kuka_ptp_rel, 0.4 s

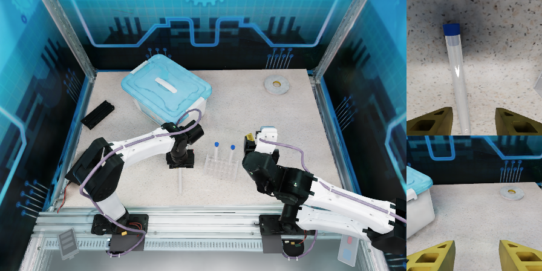R joints 65 46 41 -29 62 30, 223 -171 269, 97 -1 -25, 0 -100 1, 34. L joints -46 98 66 -56 2 -47, 209 82 64, 2 -4 -100, 1 -100 5, 33. Camera -169 0 953, 50 0 -87, 0 -100 0

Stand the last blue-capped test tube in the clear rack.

R: GRIP(34.0)
L: PTP_REL {A1 4.15, A2 5.02, A3 5.68, A4 -4.24, A5 2.88, A6 2.06}
L: GRIP(34.0)
